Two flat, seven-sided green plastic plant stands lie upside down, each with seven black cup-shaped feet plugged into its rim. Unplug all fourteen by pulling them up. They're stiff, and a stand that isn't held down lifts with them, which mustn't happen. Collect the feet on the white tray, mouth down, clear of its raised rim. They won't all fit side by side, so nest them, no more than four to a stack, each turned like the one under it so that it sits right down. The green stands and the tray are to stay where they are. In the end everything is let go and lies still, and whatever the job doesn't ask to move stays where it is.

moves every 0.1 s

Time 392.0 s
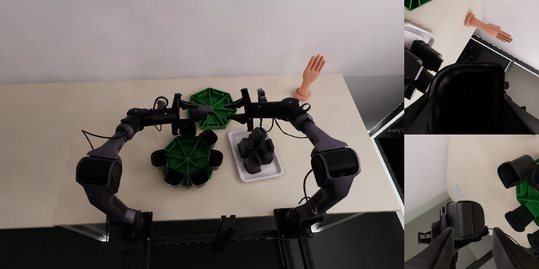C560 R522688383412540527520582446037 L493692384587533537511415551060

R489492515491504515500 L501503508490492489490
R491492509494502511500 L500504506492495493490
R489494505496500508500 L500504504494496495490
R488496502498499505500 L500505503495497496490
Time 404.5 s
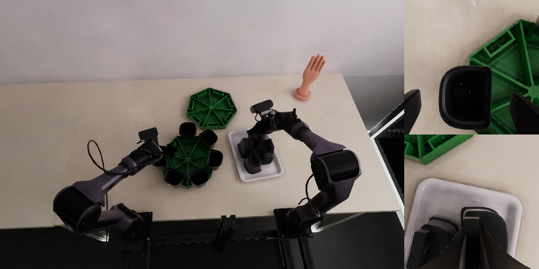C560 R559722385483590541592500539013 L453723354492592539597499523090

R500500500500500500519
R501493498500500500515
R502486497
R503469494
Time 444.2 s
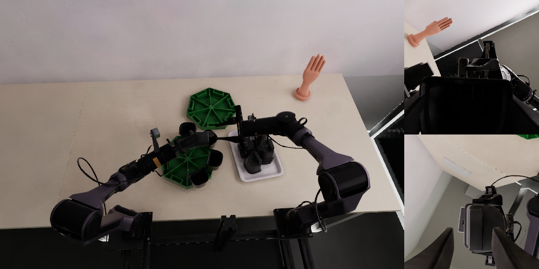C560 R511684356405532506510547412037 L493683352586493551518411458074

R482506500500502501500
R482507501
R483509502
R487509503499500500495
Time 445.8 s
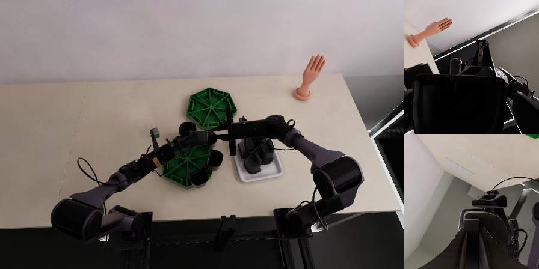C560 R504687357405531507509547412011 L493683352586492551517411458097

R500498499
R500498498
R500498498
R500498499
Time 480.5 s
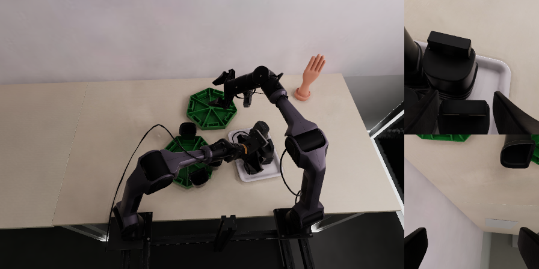C560 R508687401427564522482513402089 L557721354567570527539498408056

R483517490493488506500 L485461495
R483517490494490504500 L481462493498499501460
R481519491495491503500 L477462491497497501460
R480522491494491501500 L475460490496496501460
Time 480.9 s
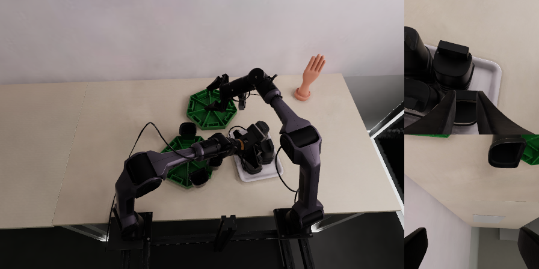C560 R503693399423562512490507401089 L551708352567570526540496409014

R484517491495493501500 L480472492497496501478
R484520491496494499500 L475482488492494502495
R481524491496496497500 L468488483488490502500
R484521493497497497500 L471493483488491503500
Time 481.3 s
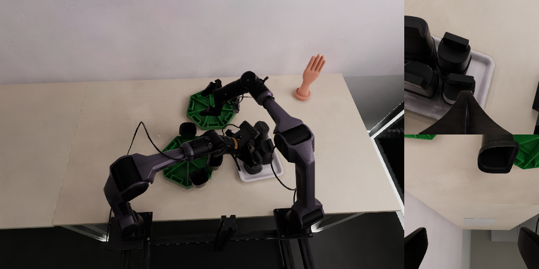C560 R497699397423564506495503400089 L543701348564572525548488413000

R482525492497497495500 L470499488487488502500
R482528494498499494500 L469507492486486502500
R481531495498500493500 L465513499484483502500
R482532494499500492500 L464516504484481501500
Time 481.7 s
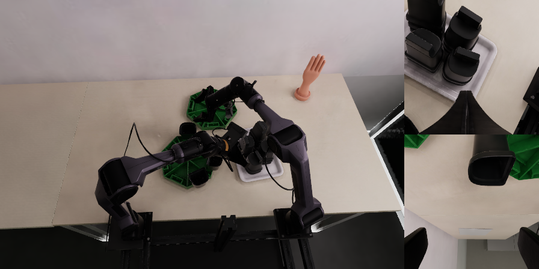C560 R491707394427569503497502400089 L534704346559577524561476424000

R482530493499500492500 L464517509484480501500
R483527493499500493500 L465517511484480500500
R486524494499500494500 L464517513485479499500
R487522494499500495500 L464517514486479499500
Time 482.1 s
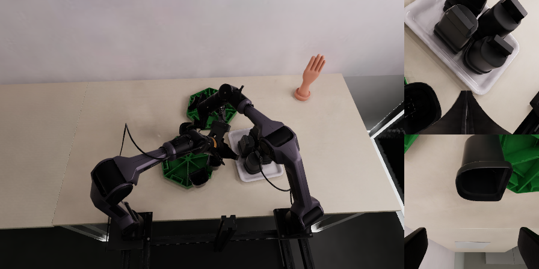C560 R485715391433574502499502400089 L522710351553581524577466445000

R491519496499500496500 L464516514486478499500
R493517497499499497500 L464515515487478498500
R495514497 L463514515488477498500
R496511497 L463514514488477497500
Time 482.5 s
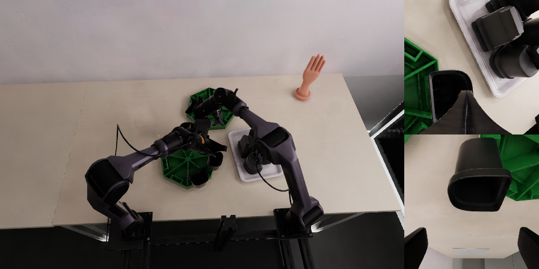C560 R483719390435576502499502400089 L510716356547585525587460472000

R497509498 L463513513488477497500
R498508498 L463513512489477497500
R499509498 L463512510489477497500
R500509497498499498500 L466511507490479497500
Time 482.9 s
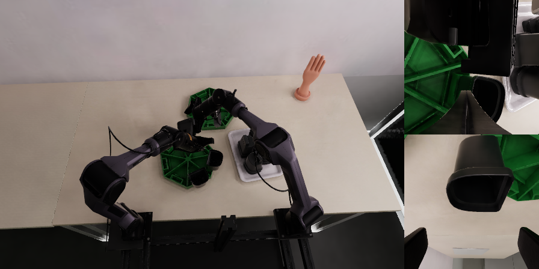C560 R482720390435576502499502400089 L497721360542587526590456500000

R500508497 L476507504493485497500
R500507498 L480505501494487497500
R501506497 L482503500495488498500
R501505497 L483503500495488498500
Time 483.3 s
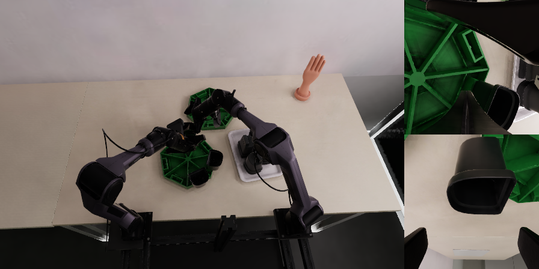C560 R481721390435576502499502400089 L490723361540588526587455517000

R501505497 L485503499495490498500
R501505497 L489502499496493499500
R501504497 L491501498497494499500
R500502498 L492501496497495499500
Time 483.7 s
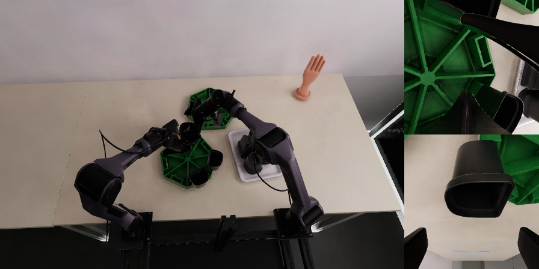C560 R481722390436577501500501400089 L487724362539588527585454526000

L491501495496494499500
L491501496496494499500
L491501496496494499500
L493501495497496499500
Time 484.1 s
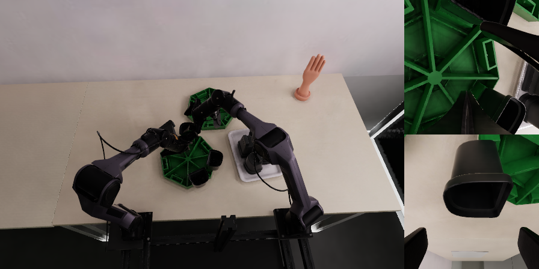C560 R481722390436577501500501400089 L484725362538588527583454532000

L496501495497498499500
L498500495
L499500496
L499500496
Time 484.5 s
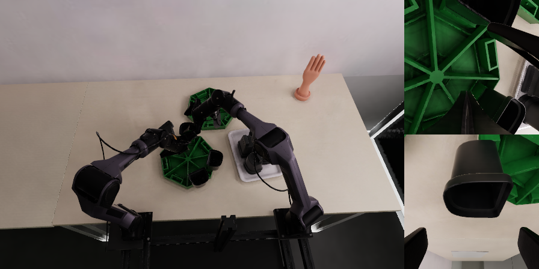C560 R481722390436577501500501400089 L484725361539588527582454535000

L499500496
L499500496
L500500498
hold
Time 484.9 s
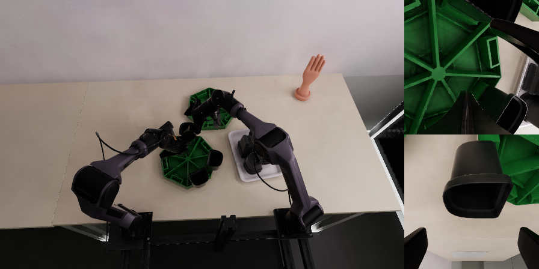C560 R481722390436577501500501400089 L483725360539589526582454535000

hold
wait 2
R501506500 L500506501
R501512499 L500512501
R500520499 L499524501
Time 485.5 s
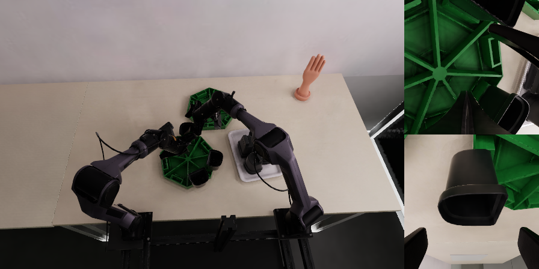C560 R482725388437578499500499400089 L483726360539589525582454535000

R499524501501499500500 L499535502
R497523502 L499537503
R497521503 L500535503
R497515503 L500529503
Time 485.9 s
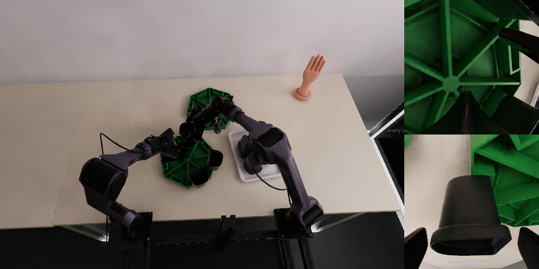C560 R483734388438579498501499400089 L483737360539589524582454535000

R497510504 L499525503
R497504503 L499520503501499501500
R497501503 L499517503
R497498503 L500515502
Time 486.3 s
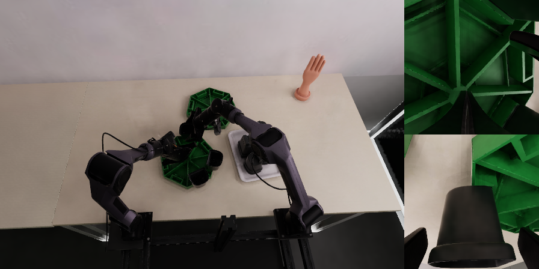C560 R483736388438578498501499400089 L483743360539589525582454535000

R497498503 L502514500501500500500
R497498503501501502481 L501515498500501500500
R497498503501501502481 L500515496499501501500
R498498502501501502466 L499518492496501502500
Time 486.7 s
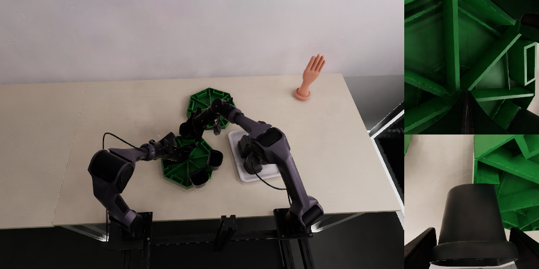C560 R482736389437578499501500400065 L484745361541587527581452534000

R499499501501500501475 L497523486494501503500
R500499500500500500487 L494529477490502505500
R500499500500500500487 L490536468486503508500
R500493500501500501487 L490535468487503508500
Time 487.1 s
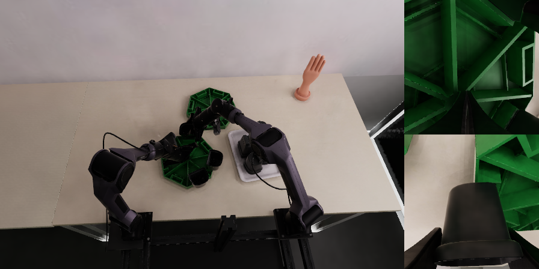C560 R482736389437577499500500400059 L485745361541587527580452535000

R500487501501500502490 L491530473489503507500
R501478501502500503490 L491529473489503506500
R502471501503501504490 L491529473489503506500
R502466502503501505490 L491529473489504506500
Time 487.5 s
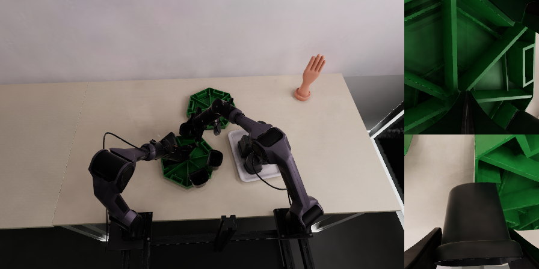C560 R482735389436577501500501400059 L485745361541587527580452535000

R501467502503500505490 L491529473489504506500
R501466502503500505490 L491529473489504506500
R500464503502501505490 L491529473489503506500
R500463503502501506490 L491529473489503506500
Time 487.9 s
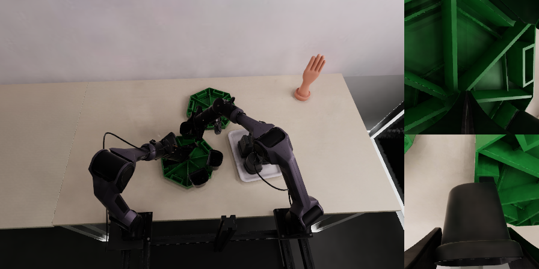C560 R483733388436577501501502400059 L485745361541587527580452535000

R500463503502501506490 L491529473489503506500
R501469504502501505490 L491529473489504506500
R503477503502501503490 L491529473489504506500
R503480503501501503490 L491529473489504506500
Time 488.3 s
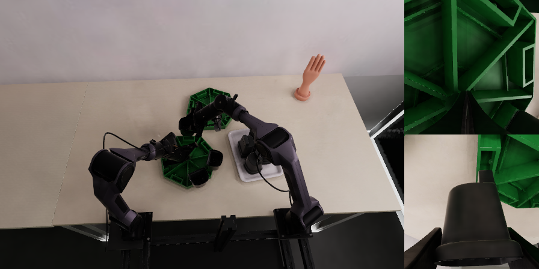C560 R482724389432573504500505400059 L485745361541587527580452535000

R503483503 L491529473489503506500
R503487502 L491529473489503506500
R504489502 L491529473489504506500
R503489502 L491529473489504506500
R503490502 L491529473489504506500
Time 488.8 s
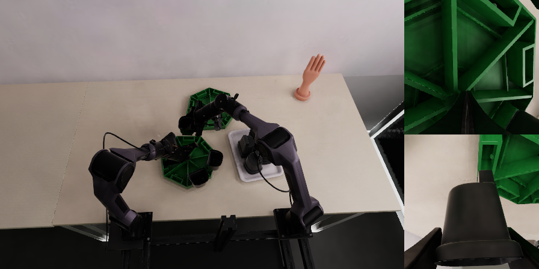C560 R482723389431572504499505400059 L485745361541587527580452535000

R504490502 L491529473489503506500
R503491502 L491529473489503506500
R501494501 L491529473489504506500
R500497500 L491529473489504506500
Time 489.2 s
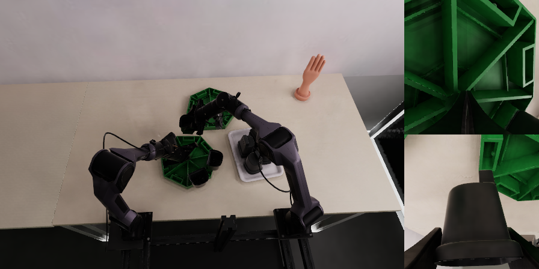C560 R483721389431572504499505400059 L485745361541587527580452535000

L491529473489504506500
L491529473489503506500
L491529473489503506500
R501496500502499500490 L492518483493503505500
R502493499503497500490 L493506492497502504500
R502493499503497500490 L494503495498501503500
